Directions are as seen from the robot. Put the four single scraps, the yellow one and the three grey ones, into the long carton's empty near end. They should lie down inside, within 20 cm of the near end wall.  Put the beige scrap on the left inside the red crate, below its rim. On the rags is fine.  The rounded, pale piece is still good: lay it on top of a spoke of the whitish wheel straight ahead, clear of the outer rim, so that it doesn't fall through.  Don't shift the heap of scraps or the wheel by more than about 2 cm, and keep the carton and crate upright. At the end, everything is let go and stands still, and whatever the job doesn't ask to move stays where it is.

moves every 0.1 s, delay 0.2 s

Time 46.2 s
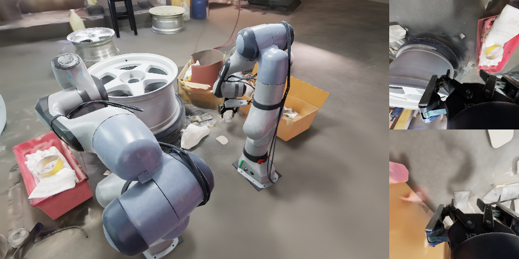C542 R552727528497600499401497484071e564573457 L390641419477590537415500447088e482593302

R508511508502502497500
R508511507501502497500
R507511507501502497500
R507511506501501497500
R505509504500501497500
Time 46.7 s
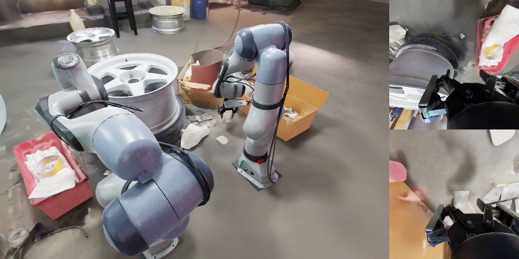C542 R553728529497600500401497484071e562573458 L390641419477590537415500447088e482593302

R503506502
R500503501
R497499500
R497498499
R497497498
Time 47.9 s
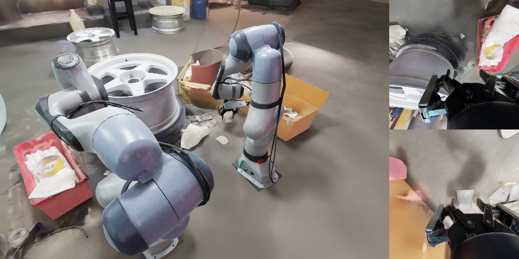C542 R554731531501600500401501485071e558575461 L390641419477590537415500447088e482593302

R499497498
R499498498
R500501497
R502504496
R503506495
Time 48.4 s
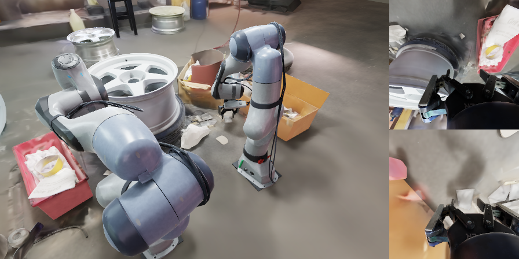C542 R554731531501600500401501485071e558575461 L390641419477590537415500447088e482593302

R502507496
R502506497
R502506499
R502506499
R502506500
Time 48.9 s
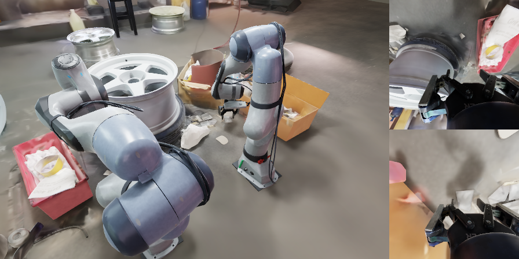C542 R554731530500600500401500487071e558575461 L390641419477590537415500447088e482593302

R503506500
R503506500
R504506500
R504505501
R503504501
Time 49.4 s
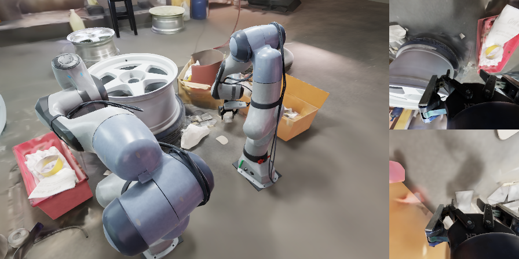C542 R554731530499600499401499486071e558575461 L390641419477590537415500447088e482593302

R502504501
R501503501
R501503501
R500502502
R500500502
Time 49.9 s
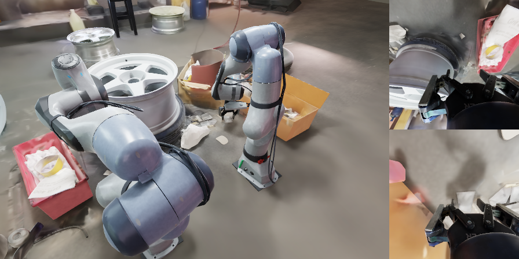C542 R555732529500600500401500485071e558575462 L390641419477590537415500447088e482593302

R499499503
R499499503
R499499503
R499499502
hold
hold
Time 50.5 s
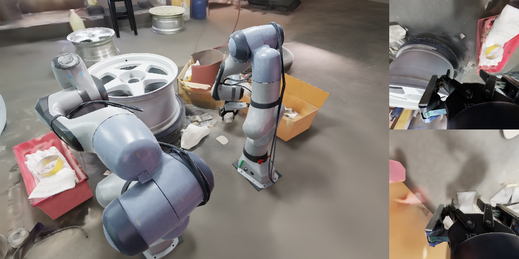C542 R555733530500600500401500485071e558576462 L390641419477590537415500447088e482593302

hold
hold
R500500499500500500460
R500500499500500500460
R500500499500500500460
R500500499500500500460
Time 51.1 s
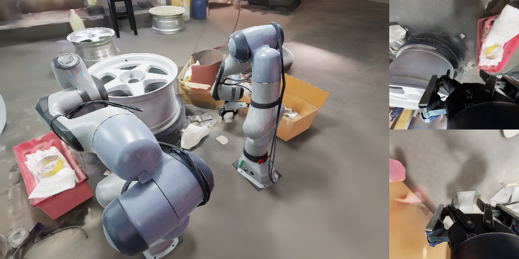C542 R555732530500600500401500485064e558576462 L390641419477590537415500447088e482593302

R500500499500500500460
R500500499500500500460
R500500499500500500460
R500500499500500500460
hold
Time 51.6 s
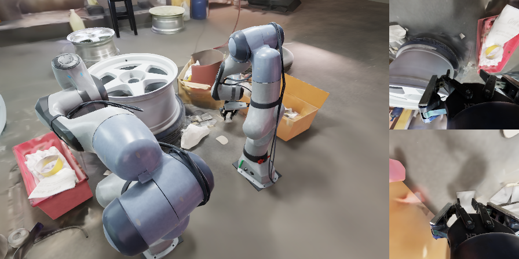C542 R555732530500600500401500485040e558576462 L390641419477590537415500447088e482593302

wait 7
R502490502
R503479505
R508463507499500499490
R509449509498500499490
R516430505495500498490
R524416500492499498490
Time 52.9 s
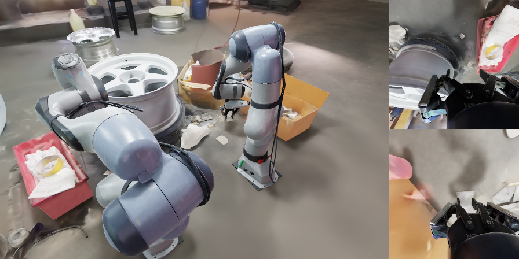C542 R558729532504600500401504484040e560575460 L390641419477590537415500447088e482593302

R538410490491497497490
R549408484491495497490
R561415476494493498490
R570423471496492499490
R577433467499489502490e569517416
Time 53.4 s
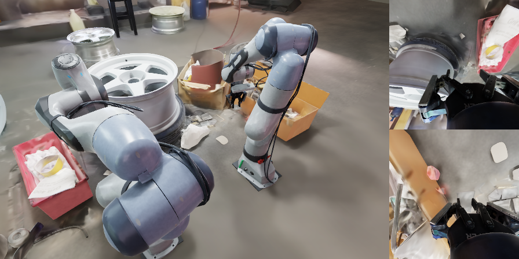C542 R568704530510598486403507477040e583570445 L390641419477590537415500447088e482593302

R581440465502487505490e561524410
R587452466506486508490
R591462465509486510490
R593482467512486512490
R593498469513487513490
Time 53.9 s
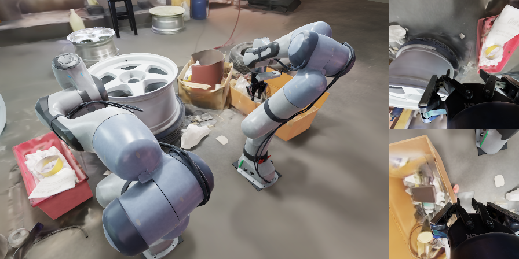C542 R599682518505598482408497461040e605575419 L390641419477590537415500447088e482593302

R589519474512490510490
R584533480511493507490
R572549491508496502490
R563560499505498498490
R547560506503499496490
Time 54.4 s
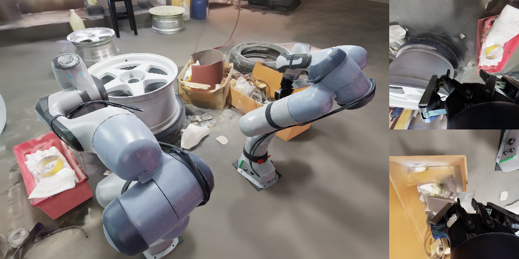C542 R628688509490599492415487449040e615584403 L390641419477590537415500447088e482593302

R536558510500499494490
R528545511498499492490
R524534510498499491490
R522521508498499490490
R521513505499500491490
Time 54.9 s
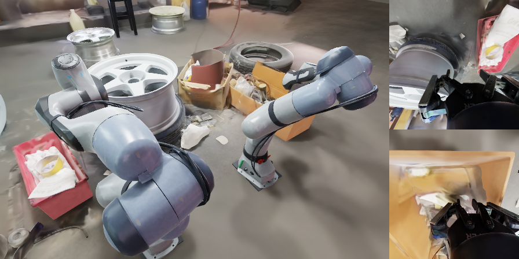C542 R638713511485599496416485447040e625588411 L390641419477590537415500447088e482593302

R519507502499501492490
R518504501500502493490
R517501501500502493516
R516499501500502493516
R516498501500502493516
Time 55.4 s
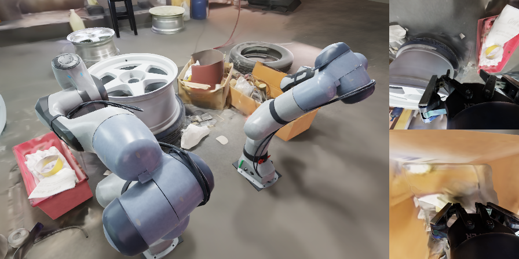C542 R639717512487599495417486446040e626587417 L390641419477590537415500447088e482593302

R516498501500502493513
R516498501500502493500
R513498501500501494500
R509498500500501496500
R505499499
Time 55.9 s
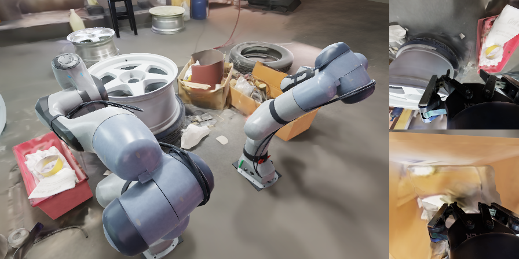C542 R642717512491599495416490447056e626587418 L390641419477590537415500447088e482593302

R502499499
hold
hold
hold
hold
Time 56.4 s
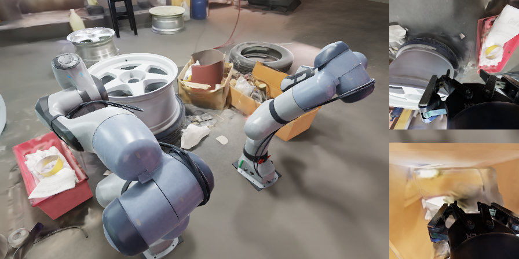C542 R643717512493600495415492448056e625586418 L390641419477590537415500447088e482593302

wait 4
R499486500
R499472501
R493451499
R485437497
R465432492499500503500
R448433488499499503500
R427451482499498503500
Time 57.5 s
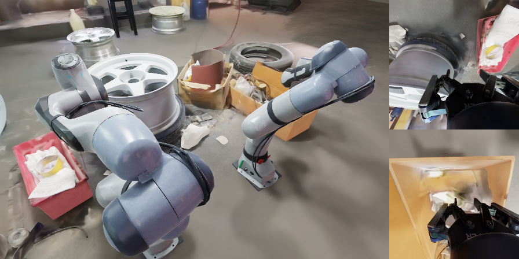C542 R643700513499600494415496448056e619584411 L390641419477590537415500447088e482593302

R412466478499498503500
R404487473499498503509
R401499470498497502509
R403512467497497501509
R405519465496497500500
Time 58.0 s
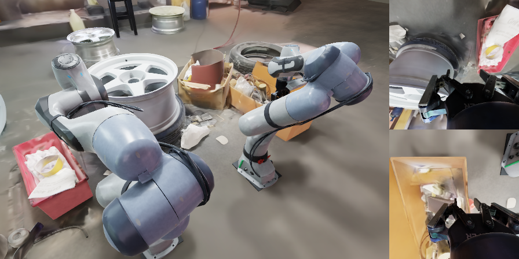C542 R617689507506599488417499445063e610581403 L390641419477590537415500447088e482593302

R409526464495497500500
R410531466495497500500
R411534469495497500500
R413536469494497499500
R416539470493497498515
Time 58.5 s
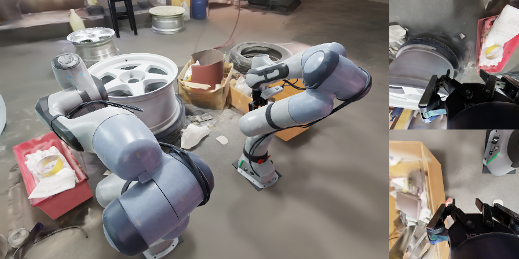C542 R587700494514598483419502442065e608580405 L390641419477590537415500447088e482593302

R419541471493497497515
R423544474493498497515
R427546477494499496500
R440544482495500497500
R451541488496500497500
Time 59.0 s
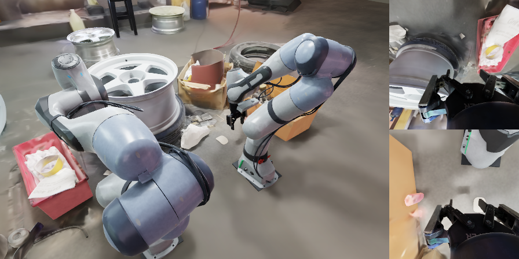C542 R557715483516596479421500438079e601573424 L390641419477590537415500447088e482593302

R464533497497501498500
R471526503
R477519506
R481514507
R485508507
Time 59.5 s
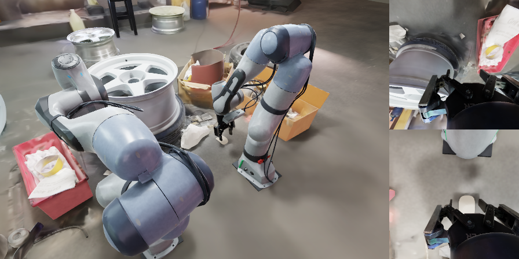C542 R545728477520595476421501439079e579569443 L390641419477590537415500447088e482593302

R487503507
R488499506
R488498506
R487497505500499503500
R489498504
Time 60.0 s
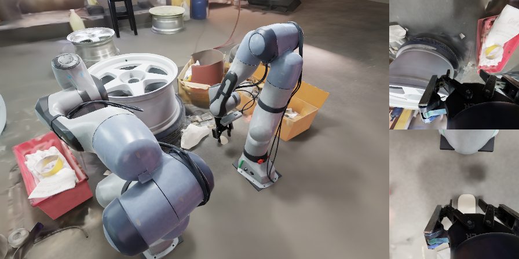C542 R544731478521595476421502439079e571569446 L390641419477590537415500447088e482593302

R493499503
R497500501
hold
hold
R502501500
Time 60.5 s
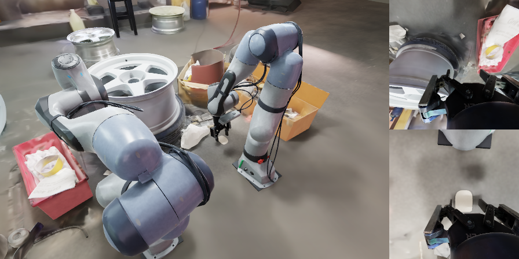C542 R540730479519595476422500438079e570569446 L390641419477590537415500447088e482593302

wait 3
R502502501500502500500
R503504500500504500500
R503505500500504500500
R503506499
R503505498
R502504498
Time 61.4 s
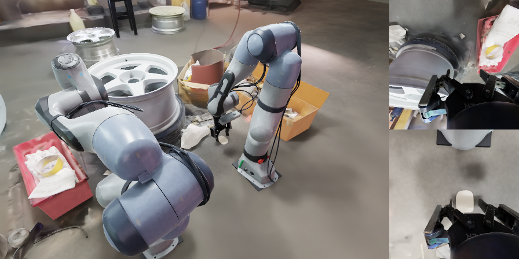C542 R541731479518595476420500441079e569569447 L390641419477590537415500447088e482593302

R501502498
R500501498
R500500498
R500500498
R500500498
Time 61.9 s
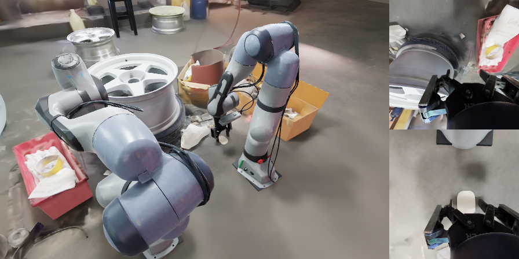C542 R542732479519595476419501441079e567570448 L390641419477590537415500447088e482593302

R500500498
R500500498
R500500498
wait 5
R500499499500500500460
R500499499500500500460
R499499500500500500460
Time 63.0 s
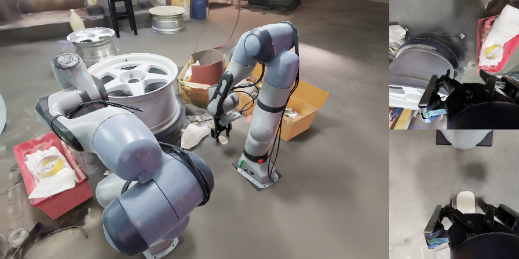C542 R542732479519595475419501441079e567570448 L390641419477590537415500447088e482593302

R499499500500500500460
R499499500500500500460
R499499500500500500460
R499499500500500500460
hold
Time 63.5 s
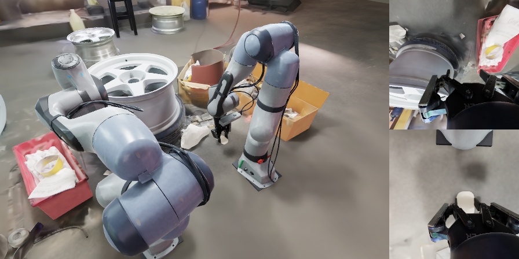C542 R542732479519595475419501441054e569569447 L390641419477590537415500447088e482593302

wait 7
R495486500
R491473500
R482451499
R474433499
R468418499
R467410500503500502490
R467409500504501502490
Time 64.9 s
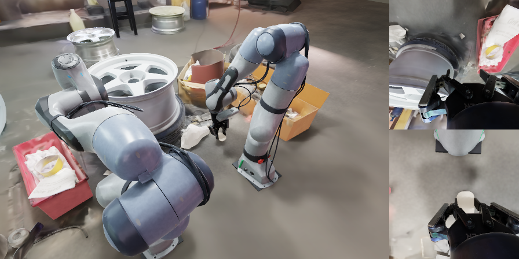C542 R535719477520594472420499441054e581569441 L390641419477590537415500447088e482593302

R467411500505501501490
R465414499505502500490
R461416496504503499490
R457418494503503499490
R455419493503503499490
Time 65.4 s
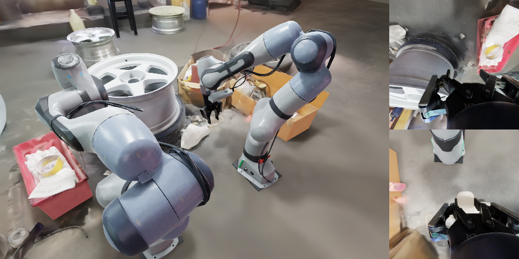C542 R521686476516596476420499441054e600572432 L390641419477590537415500447088e482593302

R453421494503503499490
R452421494503504499490
R450422495503504499490
R447424497503504498490e457488503
R442428500502504497490e444486506
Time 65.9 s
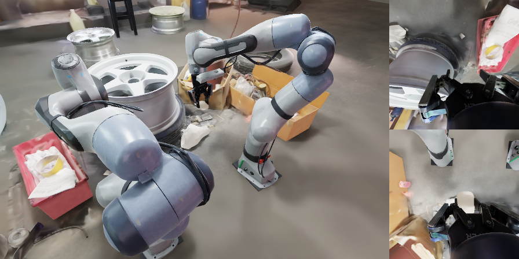C542 R505656472512597479419498442054e600572431 L390641419477590537415500447088e482593302

R437431503502504496490
R429440509502504495490
R421447513501504495490
R411464517501504495490
R403478519501504495490
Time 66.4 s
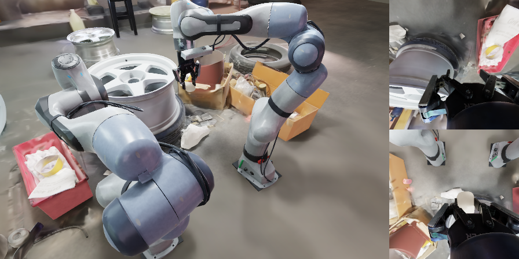C542 R488631470509598482418497444054e590569433 L390641419477590537415500447088e482593302

R398495520501504495490
R396506520501503494490
R399517520500503494490
R402524519500502495490
R416530518500502496490
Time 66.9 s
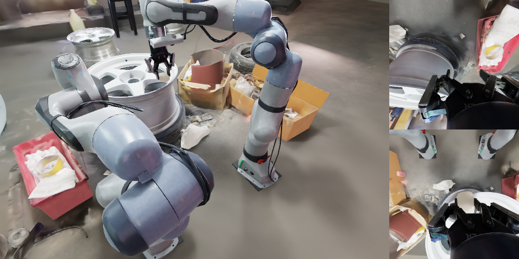C542 R454623475509598483417499445054e557571440 L390641419477590537415500447088e482593302

R429533516500503496490
R448531514500503497490
R462528512500503497490
R474524510499503498490
R482521509499503498490
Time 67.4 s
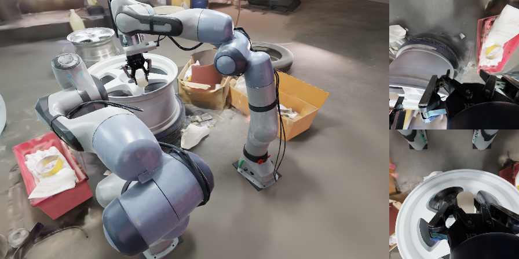C542 R431633478512598484417501444054e533581445 L390641419477590537415500447088e482593302

R488515508499503499490
R490511508499503499490
R491509507499503499490
R492509507499503499490
R492510507499503499490
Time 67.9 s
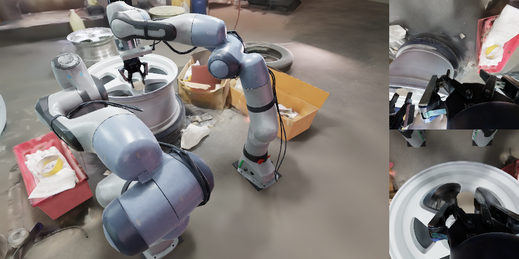C542 R428636479513598485417502444054e528584446 L390641419477590537415500447088e482593302

R492511506499503499490
R493510506499503499490
R494507504
R497503502
hold
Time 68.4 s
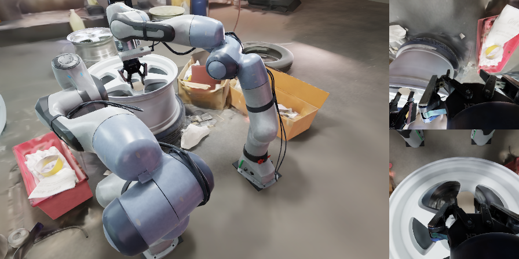C542 R426638480513598484416502446054e527586447 L390641419477590537415500447088e482593302

R502496497
R503496497
R503497498
R503499499
R503500499
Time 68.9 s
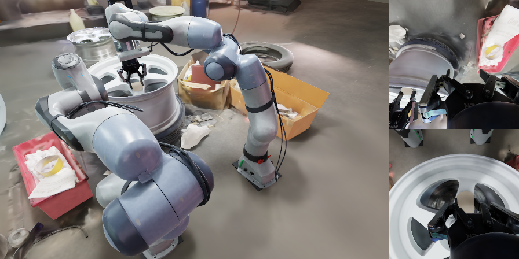C542 R425639481513598483415502447054e525587448 L390641419477590537415500447088e482593302

R503500499
R503500499
R503500499
R503500499
R503500499500500500516
R503500499500500500516
R503500499500500500516
R502500499500500500513
hold
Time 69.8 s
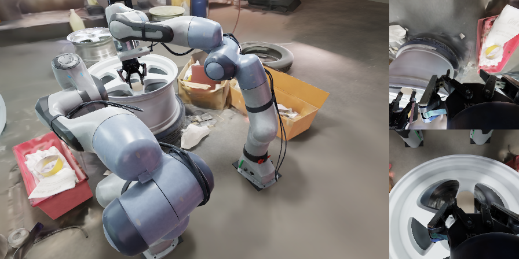C542 R426638481513598483415502447063e525587448 L390641419477590537415500447088e482593302

hold
hold
R498501500
R498501501
R498501501
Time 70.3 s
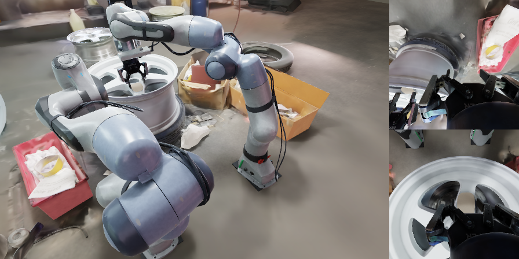C542 R426638480513598483415502447070e526586448 L390641419477590537415500447088e482593302

R498501502
R499489501
R500478501
R506461499
R511447497
R520444496
R526448495
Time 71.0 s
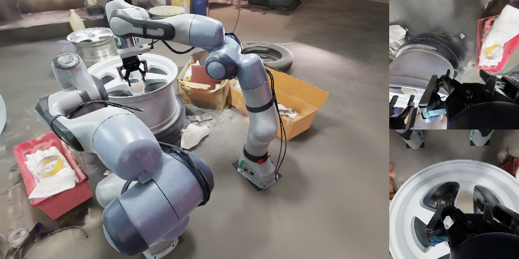C542 R427633479512598483415502447070e527586448 L390641419477590537415500447088e482593302

R528461494
R528473494
R521486497
R515496499
R510502500
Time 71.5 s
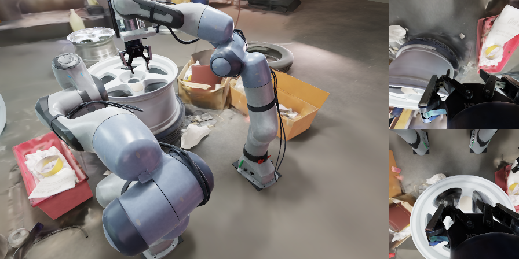C542 R435615477510598483415500447070e531583447 L390641419477590537415500447088e482593302

R506504501
R504503501
R504501501
R503499502
R502498502
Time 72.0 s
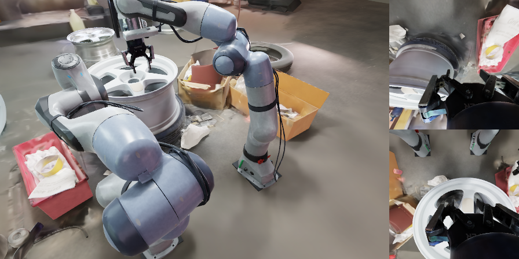C542 R437616476512598482415501447070e533581446 L390641419477590537415500447088e482593302

R502498502
R501498502
R501498502
R500499502
R500499502
hold
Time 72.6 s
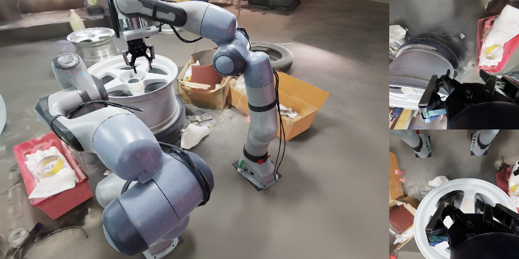C542 R438616476512598482415501447070e533581446 L390641419477590537415500447088e482593302

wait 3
L498514500499498499500
L497528500499496497500
L494552500497492494493
L491571500496487491493
L487586500495482489493
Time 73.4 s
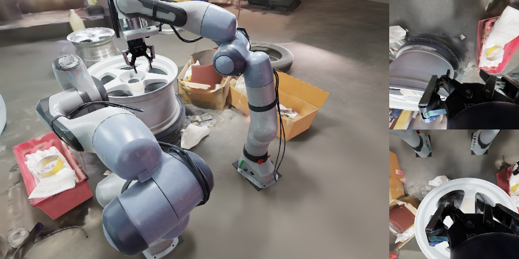C542 R438616476513598483415502447070e533581446 L390646419478591536416501445088e481591305

L485594499493478487500
L485597500492475485490
L485598500490473484490
L485598501489472485490
L485599501488472486500
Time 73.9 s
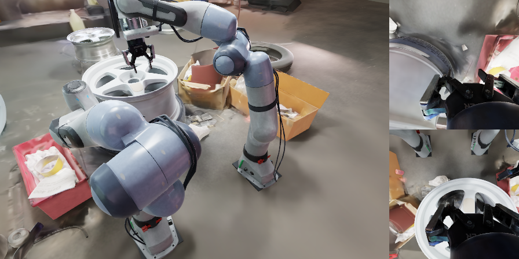C542 R438616476512598483415502447070e533581446 L387677418485596524433508426072e471580320

L485598501488473487500
L485595502488475488500
L485584503490479491500
L486574504492483493500
L488558504494487495500
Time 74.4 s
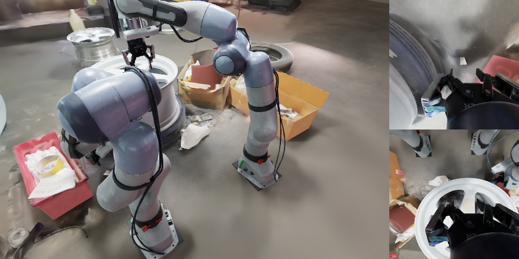C542 R438616476512598483415502447070e533581446 L384711417495600507460504408071e449569350

L490545502496490497500
L492532501497493498484
L493524499498495499484
L495514498499496500484
L496507497
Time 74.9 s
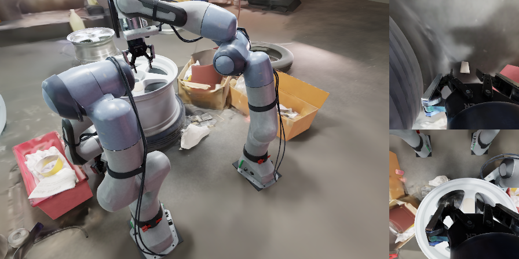C542 R438616476513598483415502447070e533581446 L382727419501600500470500405063e431571369

L497503497
L497501497
L497501496
L498501496
L499501496
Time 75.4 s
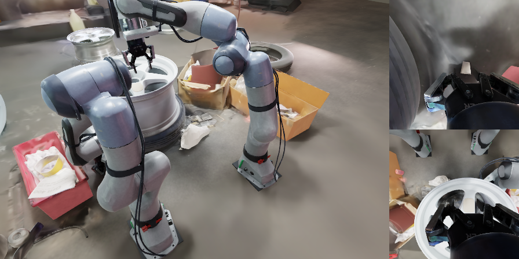C542 R438616476513598483415502447070e533581446 L381730419501600500472500404055e429573372

L500501497
L502502498
L503502498
L503501498
L502500499
